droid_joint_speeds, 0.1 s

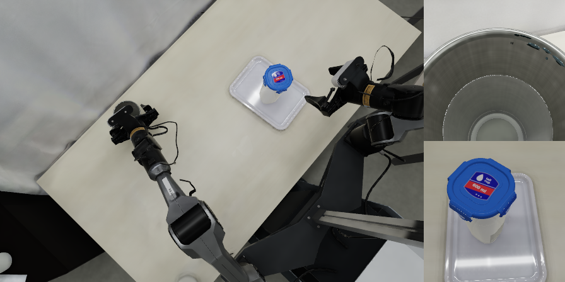R joints 46 46 -40 -37 59 56, 218 -233 263, 70 3 -72, 3 -100 0, 99. L joints -10 132 -97 -11 9 10, 603 189 94, 73 -13 -67, -17 -99 0, 98. Camera 240 174 965, 13 -13 -98, -73 -69 -1

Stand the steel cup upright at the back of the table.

[0.00, 0.00, 0.00, 0.00, 0.00, 0.00, 0.00, 0.01, -0.43, 0.52, -0.11, -0.08, 0.12, 0.00]
